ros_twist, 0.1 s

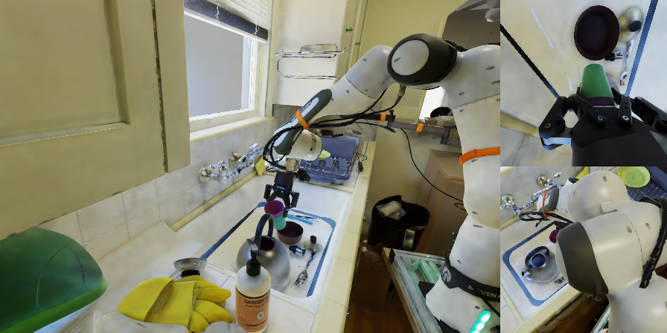R 498 -271 156, 11 34 -93, -87 48 7, 73. Camera 416 559 636, 21 -92 -33, -97 -24 3

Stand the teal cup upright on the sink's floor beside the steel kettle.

twist: {linear: {x: 0.075, y: 0.026, z: -0.069}, angular: {x: 0.32, y: -0.30, z: -0.15}}
gripper: {position: 0.033}
